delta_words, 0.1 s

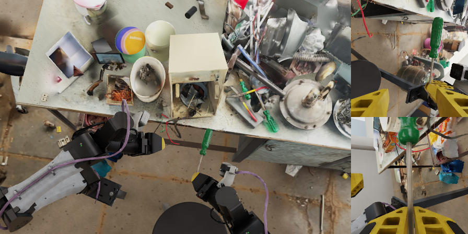R 66 1095 106, -56 52 64, 52 83 -21, 5. L -57 1050 195, 78 63 5, 63 -78 -3, 46. Camera 1267, 0 97 26, 100 0 0

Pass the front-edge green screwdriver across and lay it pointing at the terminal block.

R left 41 up 30 away 14 tipaway 10 ccw 6 tipleft 10 close 5 L right 38 up 15 near 14 cw 11 tipright 9 close 1
